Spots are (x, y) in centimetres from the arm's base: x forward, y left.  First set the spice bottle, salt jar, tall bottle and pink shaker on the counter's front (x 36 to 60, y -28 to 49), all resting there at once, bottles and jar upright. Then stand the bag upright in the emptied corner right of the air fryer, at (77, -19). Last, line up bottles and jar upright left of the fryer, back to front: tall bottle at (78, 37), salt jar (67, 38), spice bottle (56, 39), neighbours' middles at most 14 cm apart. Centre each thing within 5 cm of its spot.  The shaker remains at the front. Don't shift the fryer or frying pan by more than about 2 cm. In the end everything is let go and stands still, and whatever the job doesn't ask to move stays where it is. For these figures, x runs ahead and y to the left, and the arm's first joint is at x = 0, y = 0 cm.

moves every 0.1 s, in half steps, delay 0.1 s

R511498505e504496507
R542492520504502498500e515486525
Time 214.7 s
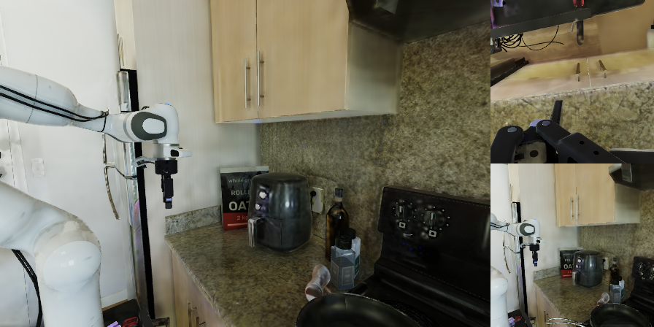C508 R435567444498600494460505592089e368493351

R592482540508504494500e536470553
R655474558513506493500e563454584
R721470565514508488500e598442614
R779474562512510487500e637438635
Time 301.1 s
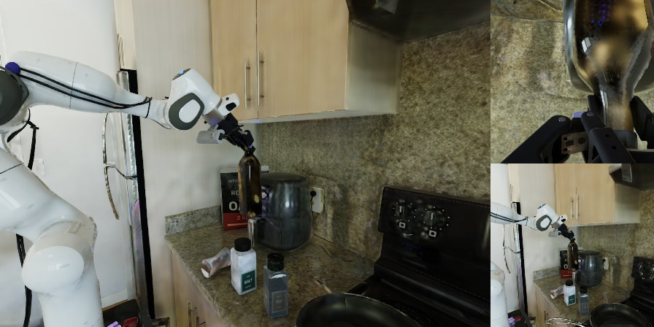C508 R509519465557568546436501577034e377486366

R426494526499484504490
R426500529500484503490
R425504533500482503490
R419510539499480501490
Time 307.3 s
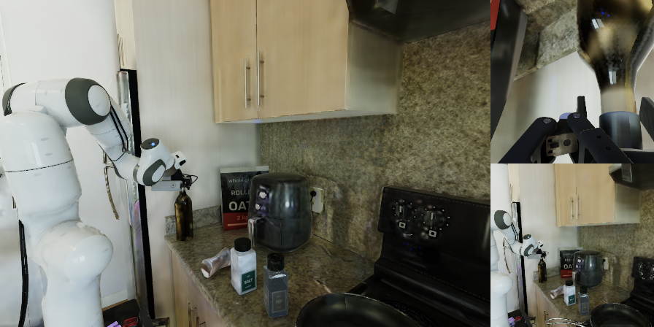C508 R427570530513567573402501518057e398483385

R490484444493500502527
R494458437489504503523
R497436434486506503517
R517420453479516505507
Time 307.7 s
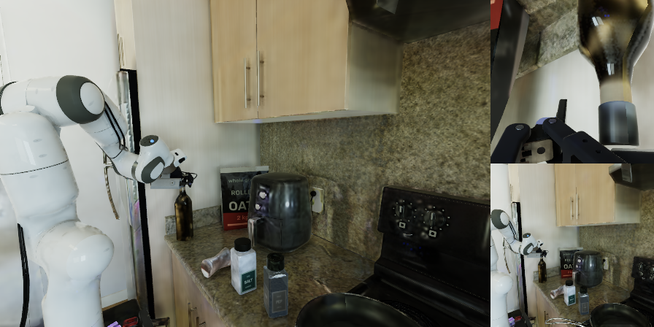C508 R427566528513568572402501517085e395483381

R537414475475524506500
R568420501476536505500
R593434518480544506500
R601456529486546506500
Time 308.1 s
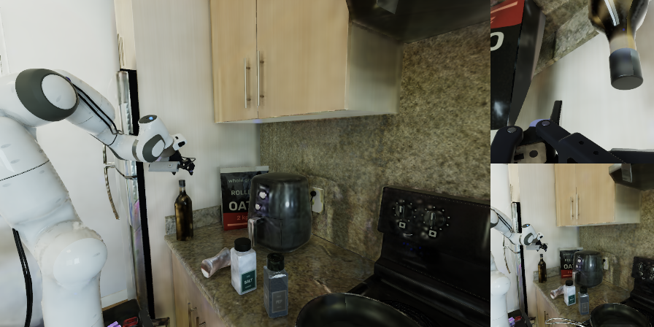C508 R432551525519574565404501528089e388483374

R600474534490546505500
R586488534492540506500
R583490537495538506500
R583486537495540506500
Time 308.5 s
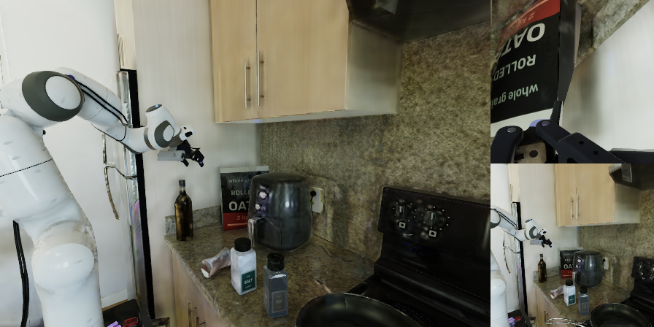C508 R446543529532575558412501547089e388483381

R582484536496538504500
R583480540497540506500
R586480540497540506500
R583480540500538506500
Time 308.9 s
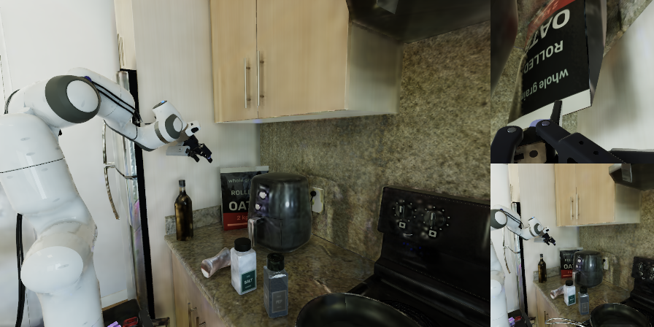C508 R457538533542575551421502562089e395484388

R585480541500538506500
R585480541502538504500
R579482539503536506500
R559490534502528507500
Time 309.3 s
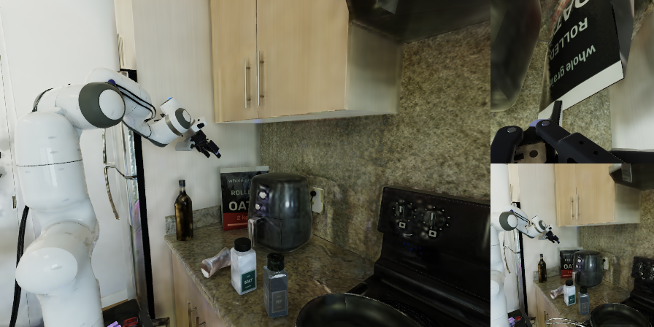C508 R469533537552574544433502575089e406485394

R549494530502524507500
R539498526500522506500
R532498525500520503500
R527500520500518503500
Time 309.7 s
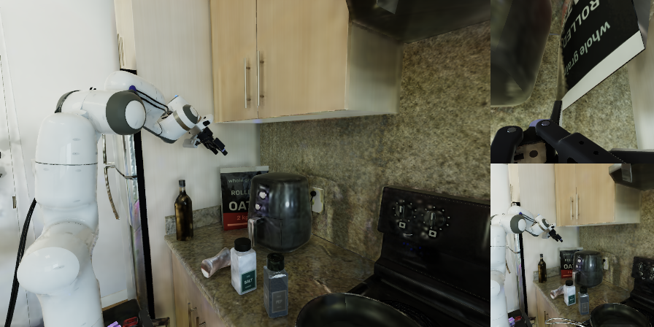C508 R477530541555573539442501581089e415487398

R525502518500516503500
R525504515500514503500
R524504512499514501500
R523504511499514501500
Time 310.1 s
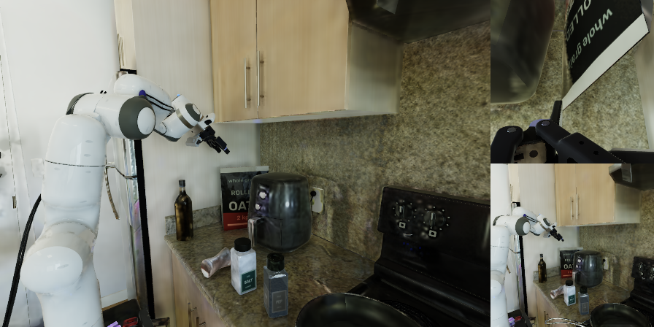C508 R480529543557573537446500584089e419489402

R523504511499514501500
R517506508499512501500
R513508507499508501500
R509510505499506501500
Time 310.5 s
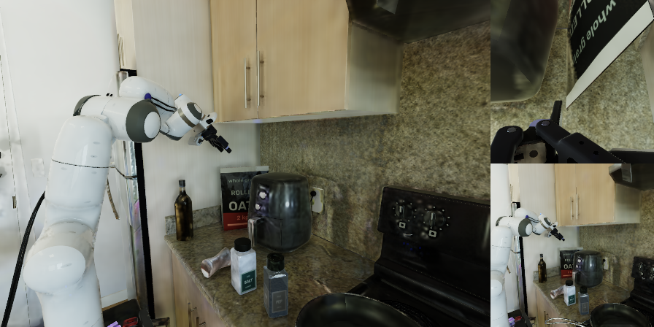C508 R483528544559573535449500586089e422491404

R506510503499506501500
R506510500499506501500
R506510500497506500500
R504508501
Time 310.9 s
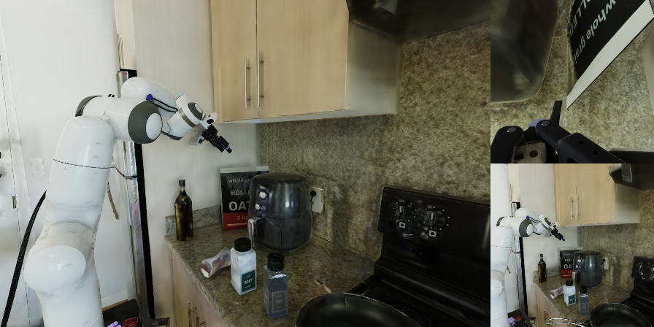C508 R483528544559573534450500587089e422491405

R501506501
hold
hold
hold
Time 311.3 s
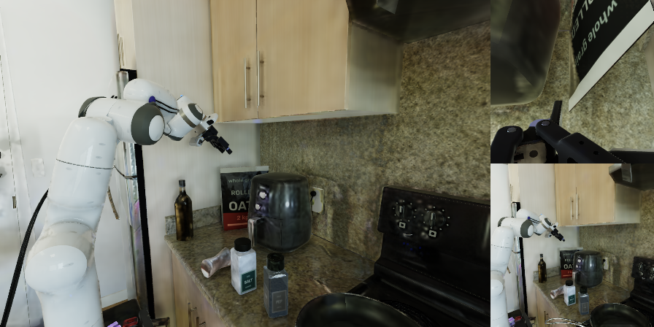C508 R484529544559574532452500588089e423492406

hold
hold
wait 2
R516522509501510499466
R535544522503520497466
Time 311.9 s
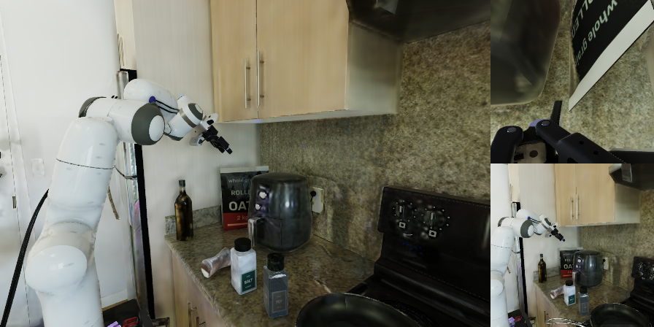C508 R484529544560574532452500588088e424492406

R538550527503520497469
R542564540503526497480
R548568545504530496490
R538552541504526498500
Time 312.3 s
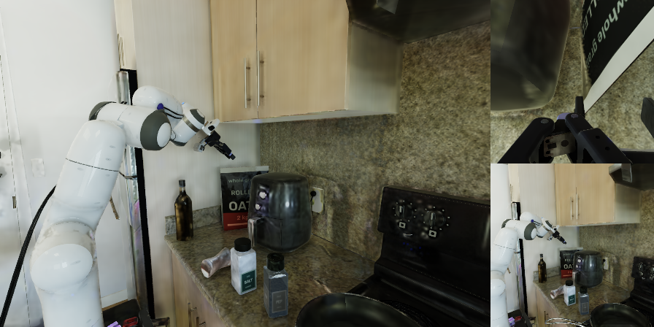C508 R489536546566571525464502593055e427496412

R541554544504522498500
R545548540504520498500
R546544533504518498500
R543540530503512500500
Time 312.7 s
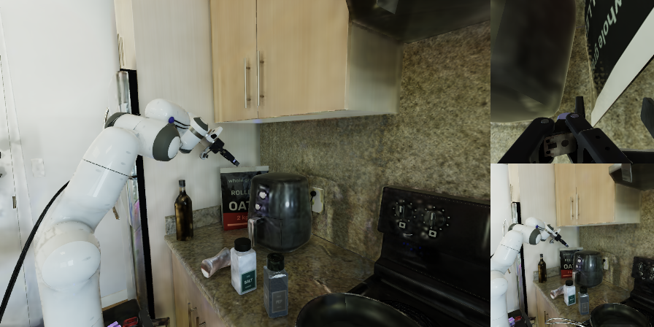C508 R495545551570569517476501597055e430504421

R538534524501508501500
R532526519
R527520515
R522516512
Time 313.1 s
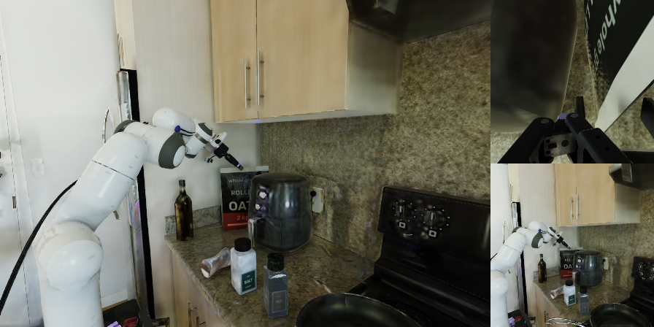C508 R500550553571569514480501598055e432509426

R519512512
R517512511
R516512512
R516512512
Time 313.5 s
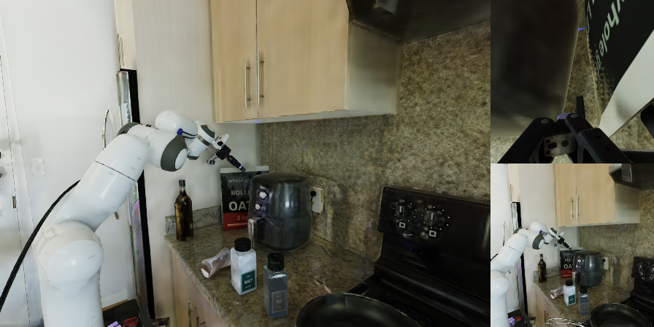C508 R503553553571569513481501598055e433511427

R513508512
R510504512
R507500513
R505500513
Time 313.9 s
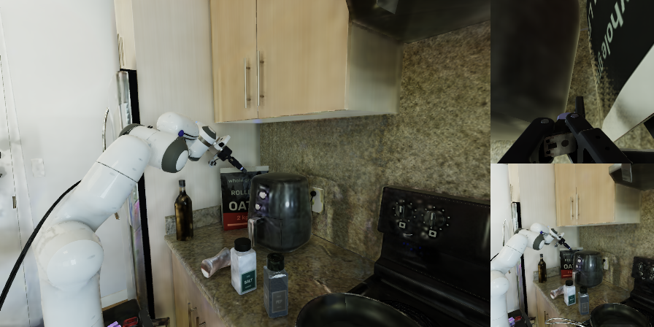C508 R504554554571569512482501598055e434512428

R503500511
R502500510
R502500507
R502500504
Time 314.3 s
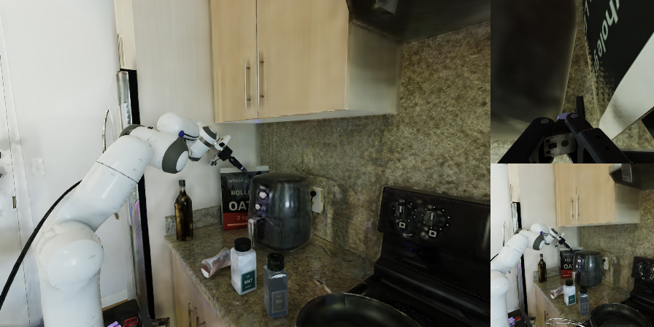C508 R505554555571569513481500598055e434512428

hold
hold
hold
hold
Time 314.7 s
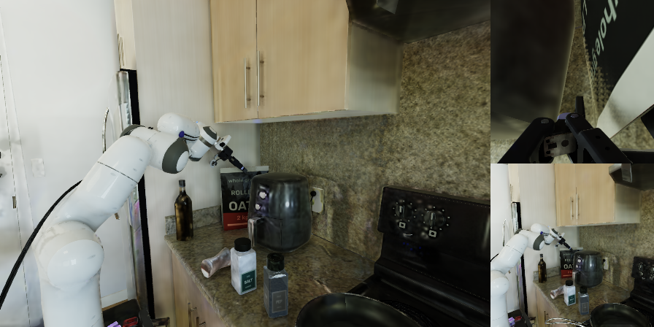C508 R505554555571569514480500598055e434513429

R499502499501500501460
R499502499501500501460
R499502499501502501460
R500504497500502500460
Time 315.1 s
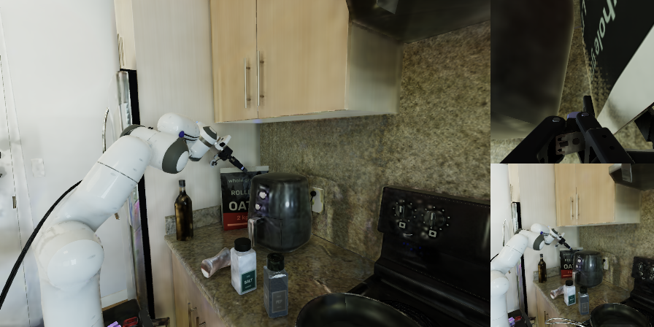C508 R505554555571569514480500598036e434513429

R500502497500502500469
R500502497500502500479
R498502496500502500487
R498500496500502500488
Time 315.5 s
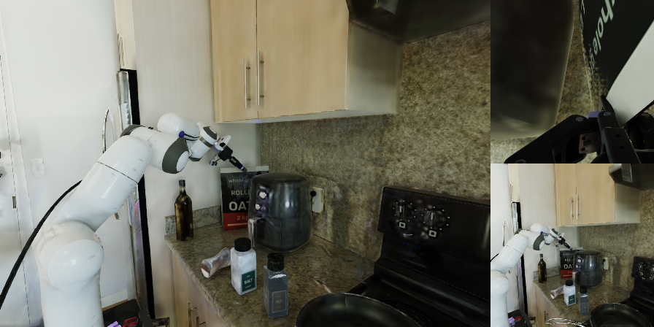C508 R505554556571569514480500598012e434513429

R498500496500502500488
R498500496
R498500496
R498498496
R498490496
R498484496
R497464494
R496442493500500500490
R481416485500496500490
R470388477500490500490
R471388478500488497490
R480390478501490493490
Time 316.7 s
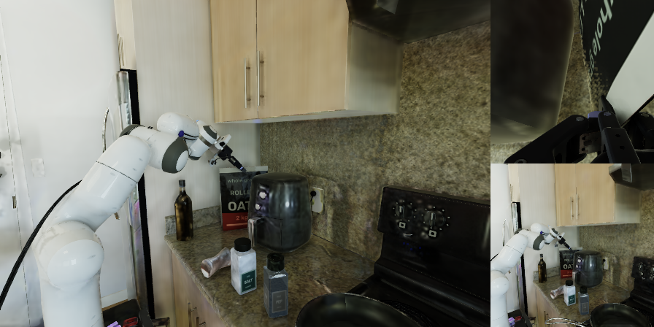C508 R503554555568572514479500598012e434512428

R491392480504492490490
R501396482504494487490
R505398483504494487490
R507396484504494487490
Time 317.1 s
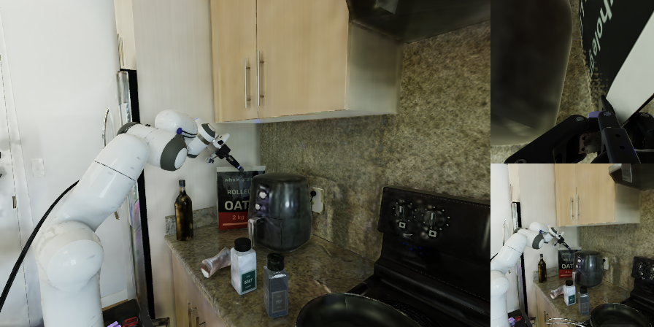C508 R500553554567573515478501597012e433510427

R505402486504496487490
R504418490504498490490
R500448494503498491490
R499480499
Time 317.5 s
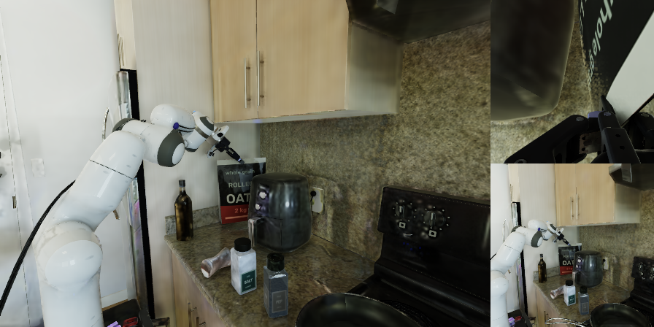C508 R501541552569570517476500597012e431507424

R500506503
R506518505
R509516505
R509508508
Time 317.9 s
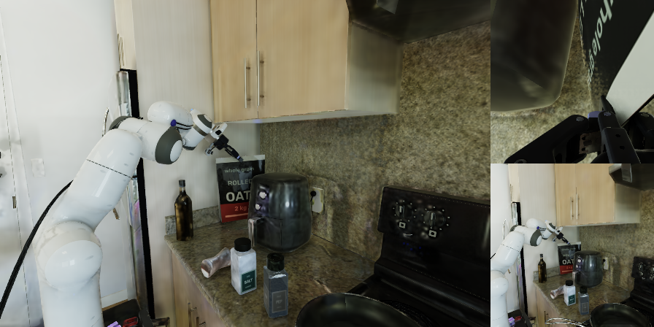C508 R500540551570569517475501597012e431505423

R507500510
R503496511
R500494511
R474466492504490501490
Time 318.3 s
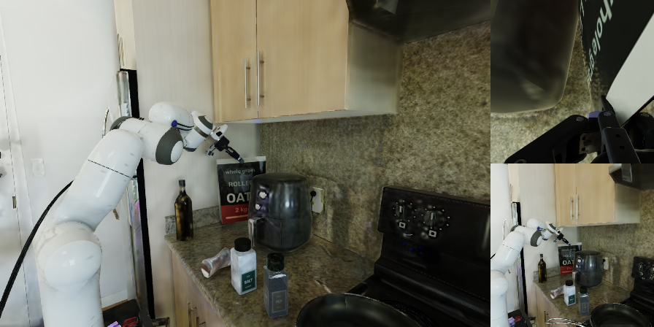C508 R501541551571569517476502597012e431505423

R448438473503480503490
R422414446501470501490
R403400414499466501490
R397400381496470499490
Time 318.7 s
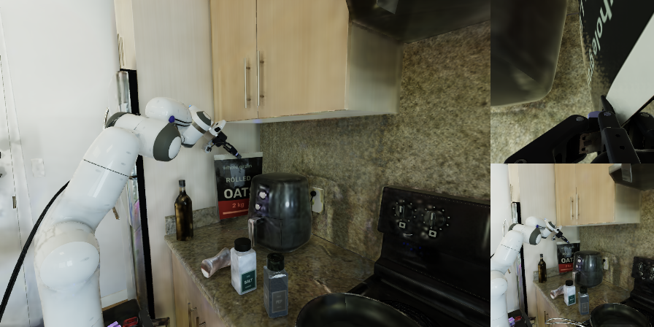C508 R496533552567569526467497594012e429501418

R425436391493480496490
R433450379491484495490
R447458370493490496490
R452452359496492499490
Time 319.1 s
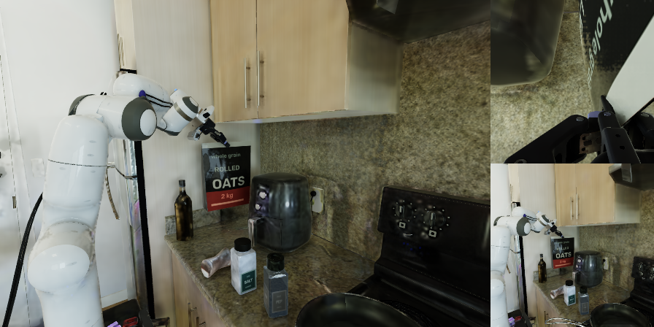C508 R482518541564569533454499589012e417489402

R465448357
R476444359501504496490
R489446366504508496490
R504462394504508498490
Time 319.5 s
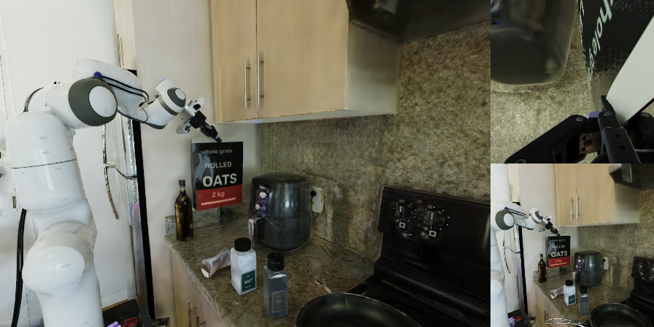C508 R473511525563570534451502587012e400484390

R513466399506510500490
R515466402507512501490
R517464398506512503490
R514468415506510503490
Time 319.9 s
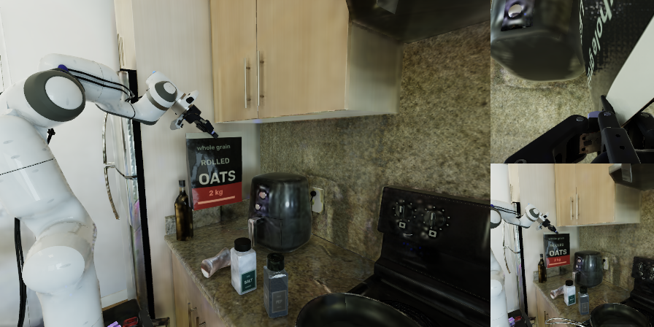C508 R472506513566569531455503589012e388484382

R517468406506512503490
R518468399506516505490
R522468389504518507490
R521474405504516507490
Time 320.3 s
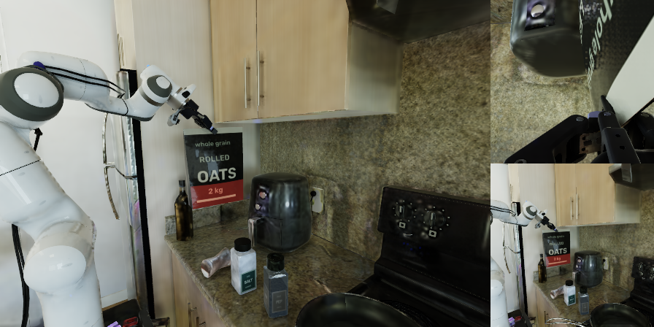C508 R473501502568568529459502591012e381485377

R530474404503516506490
R535476404506518505490
R541478398506520505490
R537482414506516505490
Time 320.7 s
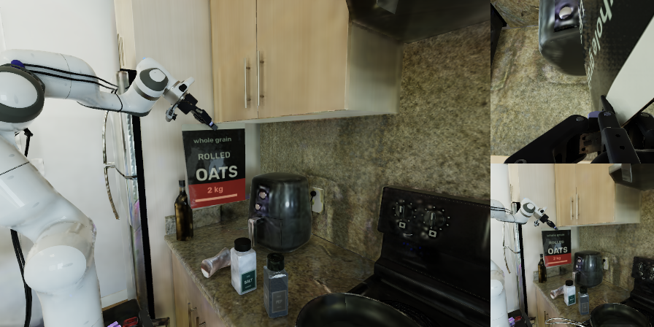C508 R475497490570568523466503594012e376486373

R545486414504518507490
R553488412504520507490
R561490406506522505490
R557492422506518505490
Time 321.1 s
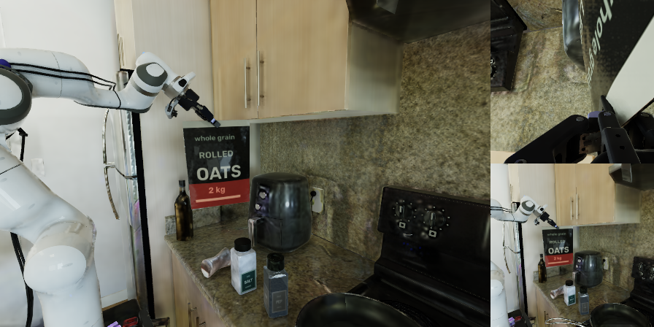C508 R479495480571568517474503597012e374487370

R564496423506520505490
R571500424504520504490
R583504421506522503490
R570504434506518503490
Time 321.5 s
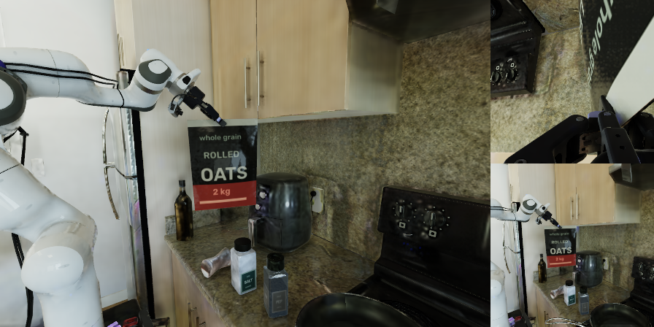C508 R487495470572569511482502598012e373487370

R577510438504518501490
R585514445506518500490
R597520446506518500490
R588516459507514498490
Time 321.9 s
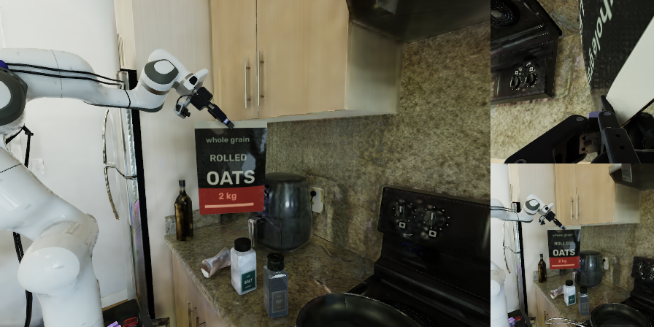C508 R495497462572570505490503599012e373487371

R595522469507512498490
R601528474510510498490
R607534477510510498490
R593528480510510498490
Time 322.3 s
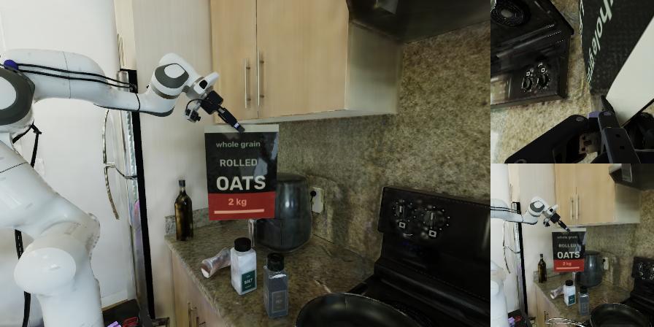C508 R505502457572569501495503600012e376486374

R593532480507508498490
R594536482507506498490
R600542481508504500490
R586534482510504498490
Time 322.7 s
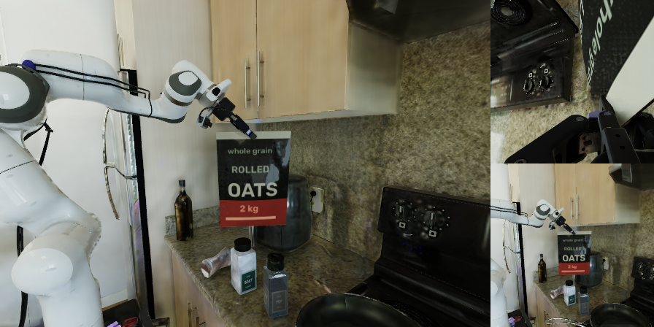C508 R515508456572570500497504600012e381485376

R589538482510502498490
R590540483508502497490
R594546482507500498490
R579536483507500498490
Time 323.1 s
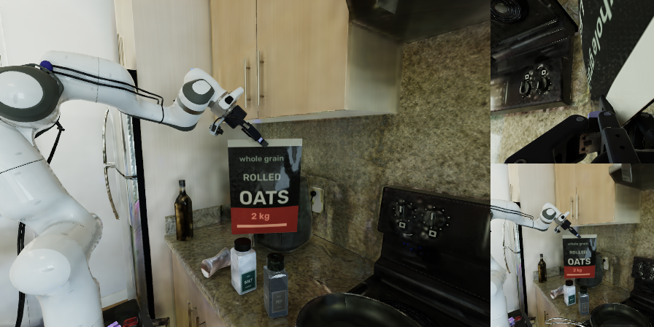C508 R525515455572569501496503600012e387483378

R582540483508498500490
R586542485508496500490
R591548484507492498490
R579536483507494498490
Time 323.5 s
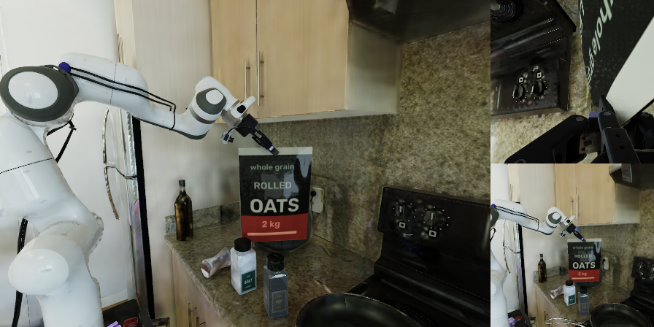C508 R534522455572570503494503600012e394483380

R581540481507492498490
R583540482507490498490
R590544483507488498490
R576532484507492498490
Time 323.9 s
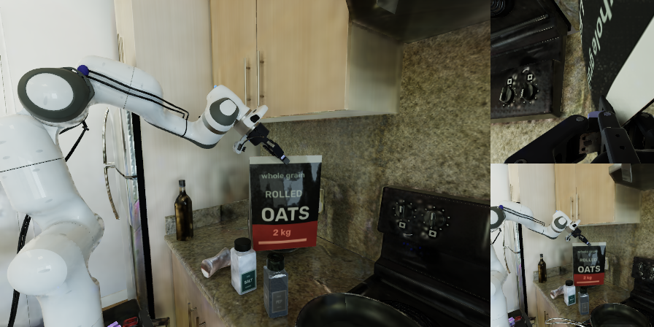C508 R544530455571570507488503599012e402483381

R583532482507488498490
R589530485507486498490
R601528486508482497490
R589516487510488498490
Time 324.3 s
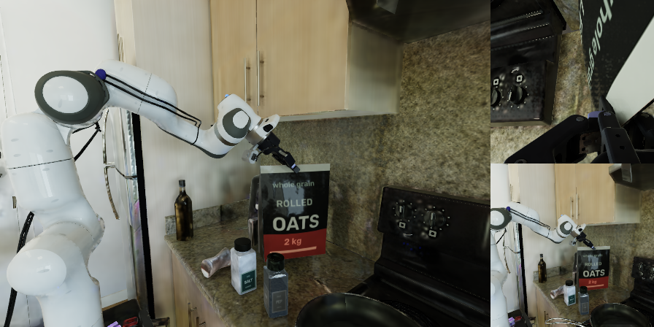C508 R553538454570570512479504598012e410483382

R596510489511484500490
R602504488511480500490
R611498490511476500490
R596492489513482498490
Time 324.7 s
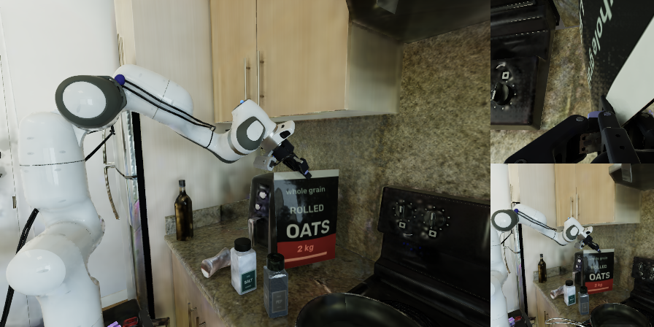C508 R563543453568571519468505595012e419485384

R601492486513482498490
R601492486513480498490
R586490487513484498490
R575504491513488498490
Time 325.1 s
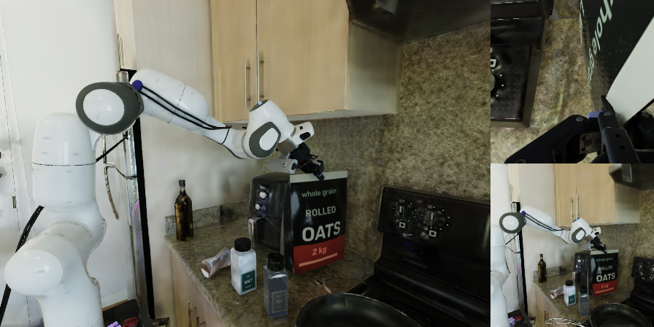C508 R574545452564571528456505590012e428488385

R559516493513494498490
R548522496514496500490
R537516496514500500490
R531512496516502501490
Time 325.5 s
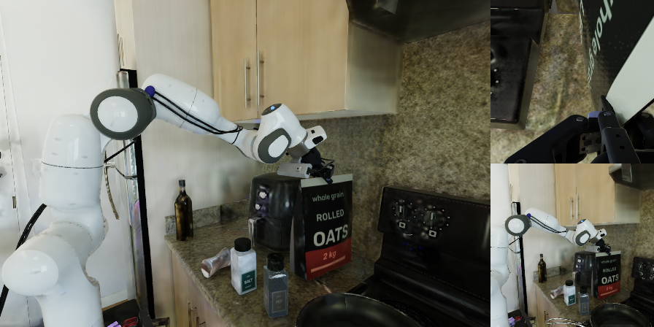C508 R580549451562572532450506586012e434490385

R527506492516506498490
R524502492516506498490
R522502491516508498490
R521504489516508498490
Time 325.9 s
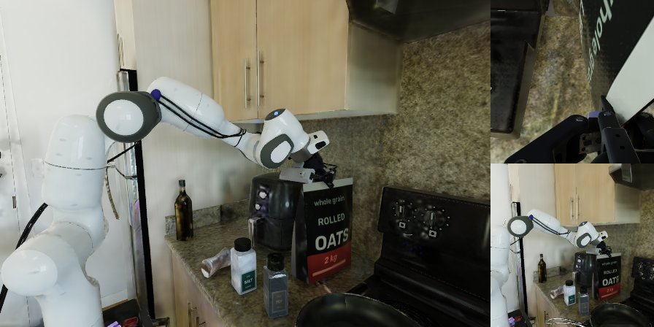C508 R582552452562572533448505585012e437491385

R518508487514508500490
R518512487514508500490
R515512487513508501490
R514510485513508501490
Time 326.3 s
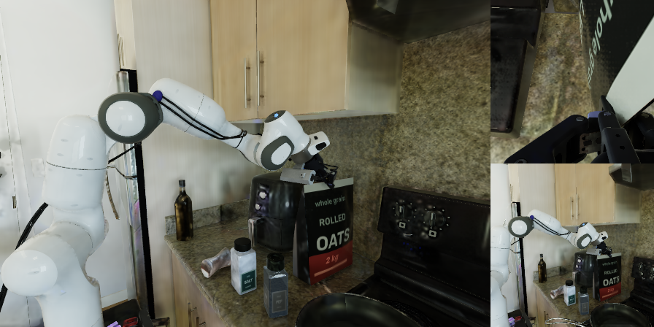C508 R583552452562571533448505585012e437492385

R512510484513508501490
R512510484513508501490
R512510484514508502490
R511510486513508504490
R510508487511506502490
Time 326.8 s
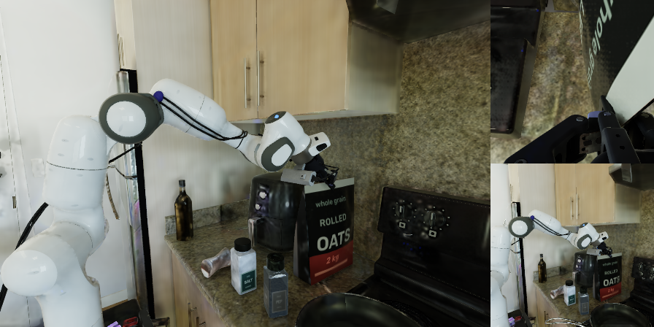C508 R583553452563570534449504586012e438492385

R505506491507504501490
R501504496
hold
R496500502
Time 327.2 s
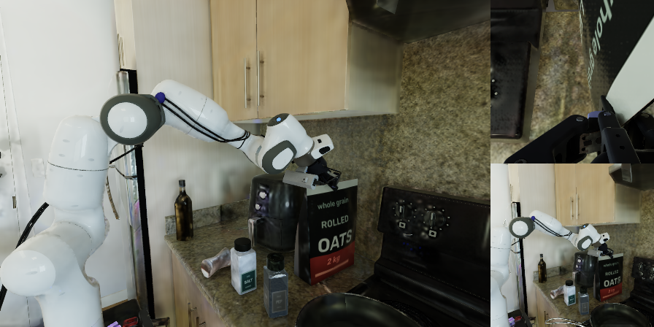C508 R585554450563569535451501587012e439493385

R494500503
R494500503501500501540
R494500503501500501540
R494502500500500503540
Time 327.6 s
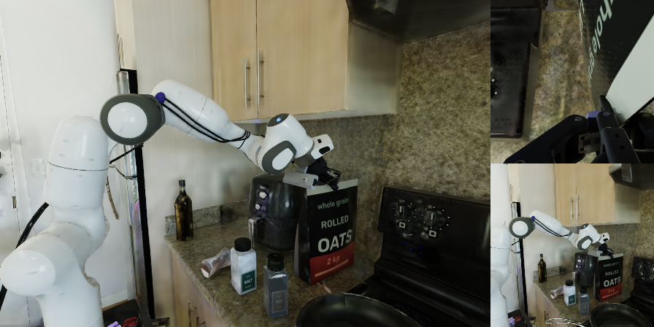C508 R585551451565567536451500587018e439492385

R484534496496500510531
R463536481493498513540
R443520471493498513540
R420496471493496513537
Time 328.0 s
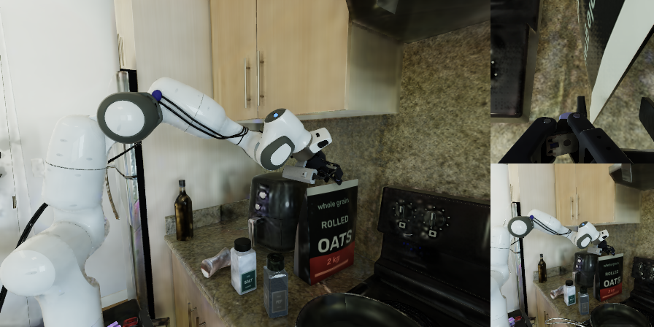C508 R585548451566566537451500587057e436491385

R397478475492494512527
R388476479492492512517
R403490483492494509508
R413504484492494509500
